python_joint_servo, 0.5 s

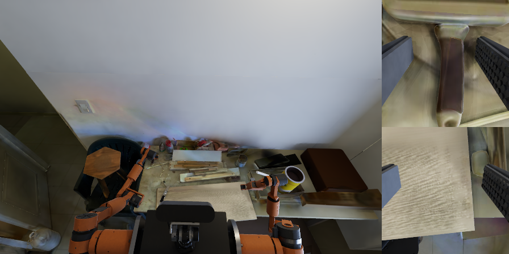R joints 121 -66 -84 -117 30 133 9, 372 -399 183, 25 1 -97, 1 -100 -1, 72. L joints -121 -94 110 -61 2 72 -23, 680 332 13, 36 2 -93, 5 -100 0, 56. Camera -80 -14 1319, 66 1 -75, 3 -100 1
right.servo_j([2.118, -1.151, -1.472, -2.037, 0.528, 2.323, 0.150])
right.gripper.move(0.072)
left.servo_j([-2.107, -1.646, 1.925, -1.068, 0.027, 1.258, -0.409])
left.gripper.move(0.056)

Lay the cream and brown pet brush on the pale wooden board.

right.servo_j([2.113, -1.154, -1.473, -2.041, 0.527, 2.321, 0.153])
left.servo_j([-2.108, -1.646, 1.923, -1.070, 0.030, 1.259, -0.410])
left.gripper.move(0.015)
